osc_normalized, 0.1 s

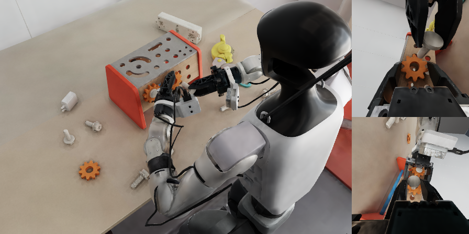R 274 30 117, 35 91 -24, -4 27 96, 25. L 328 55 120, 68 -73 3, -15 -19 -97, 54. Camera -220 415 780, 52 -35 -78, -55 -83 0

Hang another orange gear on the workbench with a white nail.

[0.003, 0.018, 0.004, 0.023, 0.008, -0.011, 0.76, -0.002, -0.002, -0.001, 0.000, 0.000, 0.000, 0.00]
